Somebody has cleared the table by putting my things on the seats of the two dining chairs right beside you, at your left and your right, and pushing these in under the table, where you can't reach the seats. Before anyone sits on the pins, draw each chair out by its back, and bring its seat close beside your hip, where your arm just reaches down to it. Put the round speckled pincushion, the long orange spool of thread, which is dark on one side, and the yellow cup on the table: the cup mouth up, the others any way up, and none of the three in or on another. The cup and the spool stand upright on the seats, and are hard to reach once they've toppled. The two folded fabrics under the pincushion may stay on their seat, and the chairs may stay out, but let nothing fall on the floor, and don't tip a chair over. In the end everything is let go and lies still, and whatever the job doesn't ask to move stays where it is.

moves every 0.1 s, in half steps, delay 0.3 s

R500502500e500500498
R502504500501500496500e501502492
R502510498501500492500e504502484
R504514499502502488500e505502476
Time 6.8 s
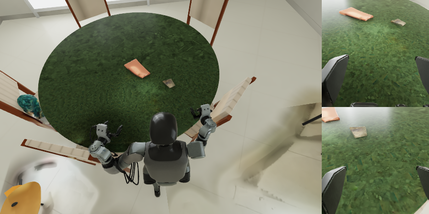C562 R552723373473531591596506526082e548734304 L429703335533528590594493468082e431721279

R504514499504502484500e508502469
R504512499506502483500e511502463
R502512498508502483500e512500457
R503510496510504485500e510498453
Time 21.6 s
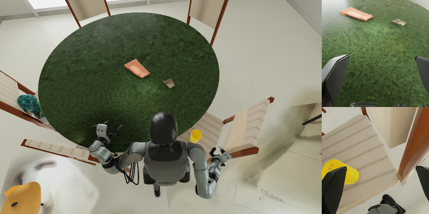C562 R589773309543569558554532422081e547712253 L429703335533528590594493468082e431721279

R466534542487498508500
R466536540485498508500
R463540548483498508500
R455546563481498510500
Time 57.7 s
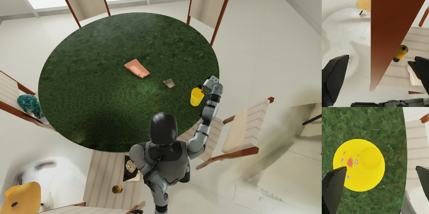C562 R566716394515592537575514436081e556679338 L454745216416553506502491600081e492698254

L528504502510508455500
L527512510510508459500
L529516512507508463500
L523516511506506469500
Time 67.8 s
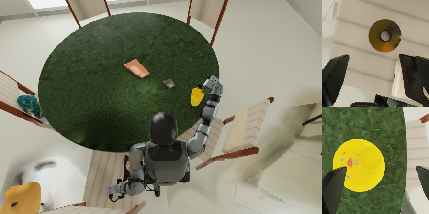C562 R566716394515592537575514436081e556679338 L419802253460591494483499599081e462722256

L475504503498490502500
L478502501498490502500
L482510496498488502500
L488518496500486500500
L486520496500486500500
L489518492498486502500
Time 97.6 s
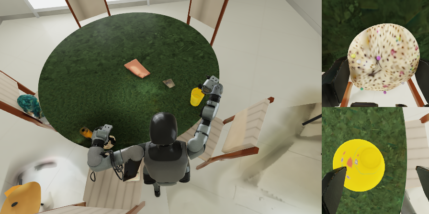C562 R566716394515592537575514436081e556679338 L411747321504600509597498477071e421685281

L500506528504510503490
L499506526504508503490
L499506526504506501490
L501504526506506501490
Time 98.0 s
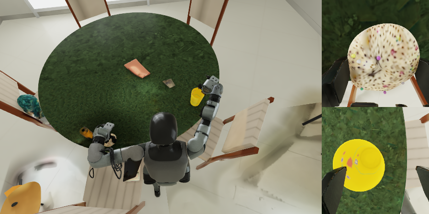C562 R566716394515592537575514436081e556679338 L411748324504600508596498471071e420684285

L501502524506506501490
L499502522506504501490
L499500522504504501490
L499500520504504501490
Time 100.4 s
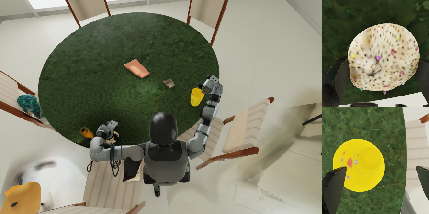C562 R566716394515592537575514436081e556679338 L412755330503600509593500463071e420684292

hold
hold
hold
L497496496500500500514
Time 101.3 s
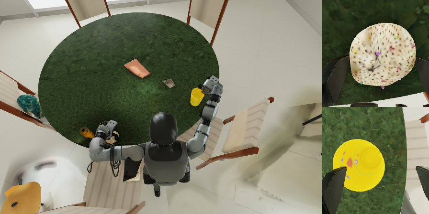C562 R566716394515592537575514436081e556679338 L412753331504599511593501464081e420684291

L495468495
L495466495
L494464497
L494472497
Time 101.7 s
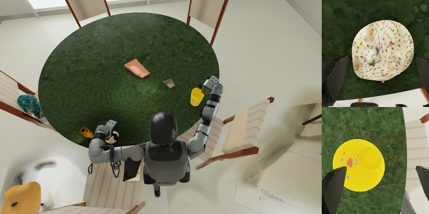C562 R566716394515592537575514436081e556679338 L412751331504599512594500465081e420684289

L494472497499498504500
L497470496
L497466496501496504500
L495466495
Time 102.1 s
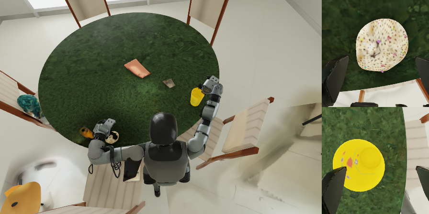C562 R566716394515592537575514436081e556679338 L411745330504599511593500464081e420684288

L495464495
L494468497501498504500
L494478499
L494490497
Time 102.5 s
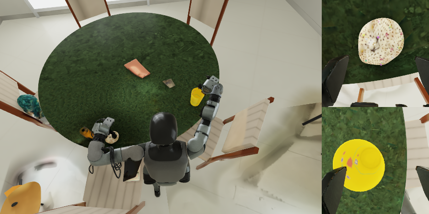C562 R566716394515592537575514436081e556679338 L412740330503599512594501466081e420683286

L494498497
L494500497
L494500497
L497500496
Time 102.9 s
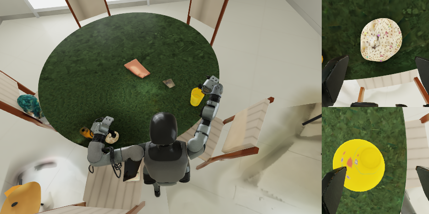C562 R566716394515592537575514436081e556679338 L412737330503599514594502467081e420683285

hold
hold
hold
hold
hold
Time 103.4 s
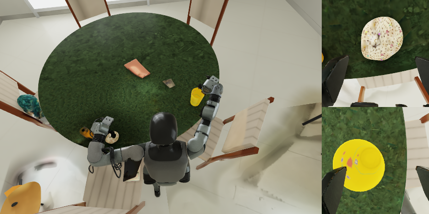C562 R566716394515592537575514436081e556679338 L411737330502599513594503466081e420683285

hold
hold
hold
hold
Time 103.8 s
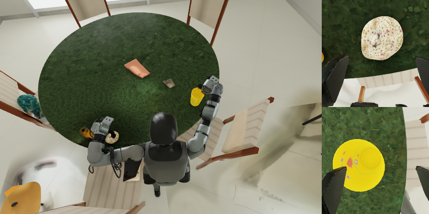C562 R566716394515592537575514436081e556679338 L411736330502599513594503467081e420683285

hold
hold
hold
hold
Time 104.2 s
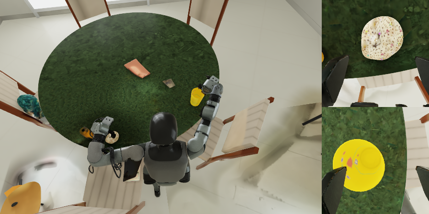C562 R566716394515592537575514436081e556679338 L411736330502599513594503467081e420683285

hold
hold
hold
hold
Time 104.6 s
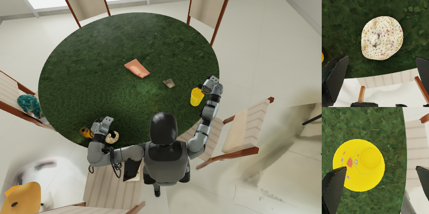C562 R566716394515592537575514436081e556679338 L411736330502599513594503467081e420683285

done
